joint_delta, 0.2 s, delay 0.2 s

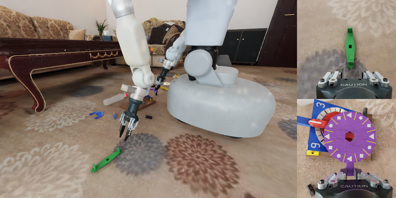R joints -15 58 -73 104 118 15 53, 308 8 137, 31 25 -92, -13 -94 -30, 18. L joints -14 -44 133 -93 143 -46 6, 214 510 74, 9 49 -87, 98 -17 0, 37. Camera -126 840 474, 47 -78 -41, -86 -52 0

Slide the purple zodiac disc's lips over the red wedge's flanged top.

R511492517493541464486482 L500500500500500500500501
